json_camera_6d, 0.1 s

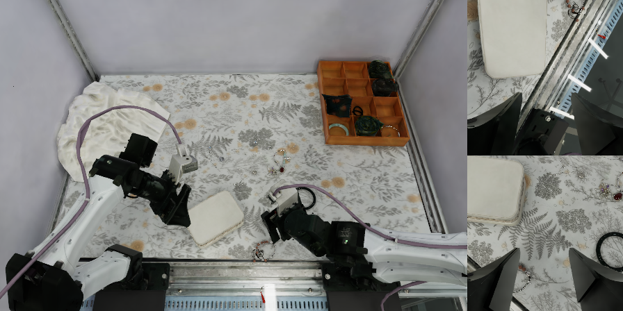R 107 159 901, -52 -33 79, 78 -56 29, 60. L -129 149 858, 70 38 61, 48 38 -79, 60. Camera 971, -2 -51 -86
{"right": {"position": [0.107, 0.159, 0.901], "rotation": [-0.345, -0.765, -0.544, 0.781, -0.555, 0.286], "gripper": 0.060}, "left": {"position": [-0.129, 0.149, 0.858], "rotation": [0.529, -0.844, -0.083, 0.480, 0.379, -0.791], "gripper": 0.060}}

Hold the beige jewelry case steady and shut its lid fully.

{"done": true}
